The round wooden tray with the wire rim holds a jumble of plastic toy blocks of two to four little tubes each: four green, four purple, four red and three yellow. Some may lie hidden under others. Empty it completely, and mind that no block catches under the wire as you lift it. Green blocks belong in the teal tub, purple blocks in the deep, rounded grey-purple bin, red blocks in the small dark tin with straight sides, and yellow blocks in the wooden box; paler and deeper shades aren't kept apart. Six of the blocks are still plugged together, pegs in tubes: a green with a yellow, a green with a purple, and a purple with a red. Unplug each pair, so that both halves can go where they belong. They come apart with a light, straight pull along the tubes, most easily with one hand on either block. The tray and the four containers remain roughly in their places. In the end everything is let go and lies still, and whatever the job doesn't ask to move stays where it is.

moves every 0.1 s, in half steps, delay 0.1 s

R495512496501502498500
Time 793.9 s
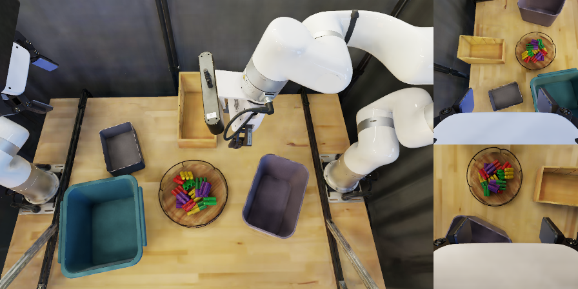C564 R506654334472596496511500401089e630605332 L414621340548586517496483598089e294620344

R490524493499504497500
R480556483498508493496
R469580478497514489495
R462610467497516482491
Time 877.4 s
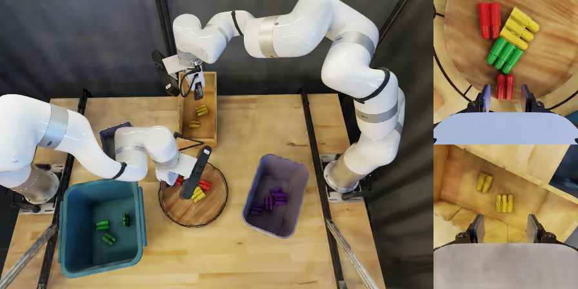C564 R477711406500600500540500408058e569618357 L461735330500600500537500593045e375609319

L498522499
L497522501
L497522501
L498520499
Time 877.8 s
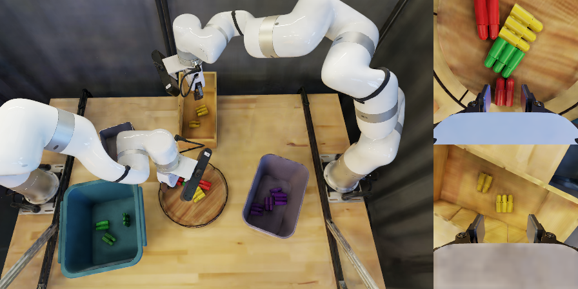C564 R477711406500600500540500408058e569618357 L461739330500600500537500593045e377611318

L498512499
L498504499
hold
hold
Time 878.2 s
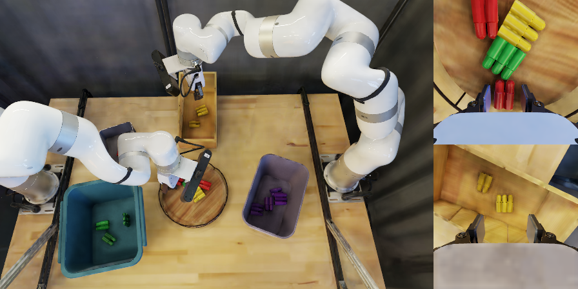C564 R477711406500600500540500408058e569618357 L460741330500600500537500593045e378611318

L500500500500500500460
L500500500500500500460
L500500500500500500466
L500500500500500500473
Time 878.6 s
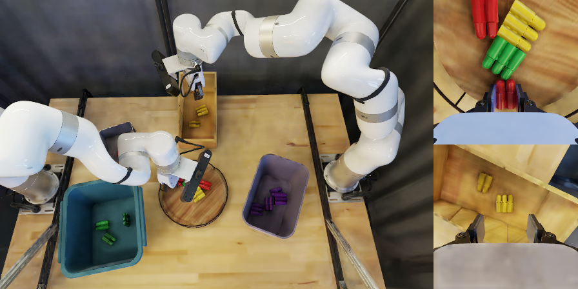C564 R477711406500600500540500408058e569618357 L460741330500600500537500593028e378611318

L500500500500500500473
L500500500500500500473
L500490500
L500478500
L503458499
L503442499
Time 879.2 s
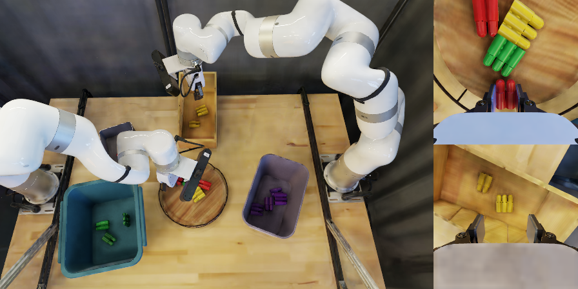C564 R477711406500600500540500408058e569618357 L459737330498600500537500593028e375609319

L499420504
L493408510
L469406526
L445410541
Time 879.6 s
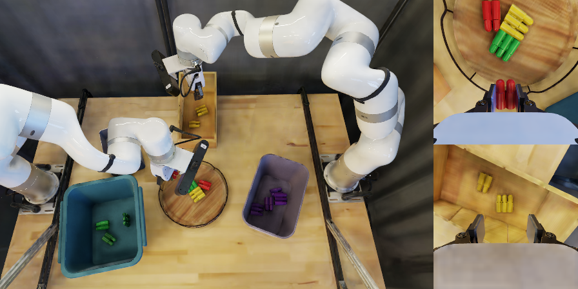C564 R477711406500600500540500408058e569618357 L456720333499600501537500593028e363605323

L439428542499500497490
L447442536
L462464522
L479476514
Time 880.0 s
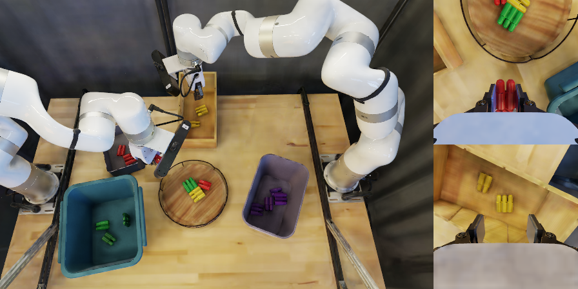C564 R477711406500600500540500408058e569618357 L445708340500600500537500593028e349601328

L490490505
L497496501
hold
hold
